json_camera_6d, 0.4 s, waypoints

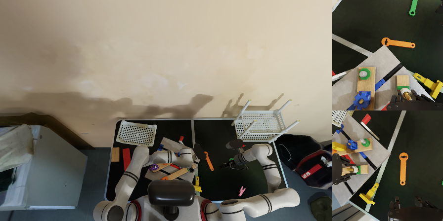R 357 347 1158, -33 48 81, 87 -17 46, 41. L 149 360 1186, 16 43 89, 44 77 -45, 25. Camera 1329, 0 -50 -87
{"right": {"position": [0.357, 0.347, 1.158], "rotation": [-0.357, -0.862, 0.360, 0.873, -0.171, 0.457], "gripper": 0.041}, "left": {"position": [0.149, 0.360, 1.186], "rotation": [0.881, -0.468, 0.064, 0.444, 0.774, -0.451], "gripper": 0.025}}

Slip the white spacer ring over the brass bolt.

{"right": {"position": [0.356, 0.347, 1.157], "rotation": [-0.359, -0.860, 0.362, 0.872, -0.170, 0.459], "gripper": 0.041}, "left": {"position": [0.149, 0.364, 1.194], "rotation": [0.886, -0.459, 0.067, 0.437, 0.779, -0.450], "gripper": 0.000}}
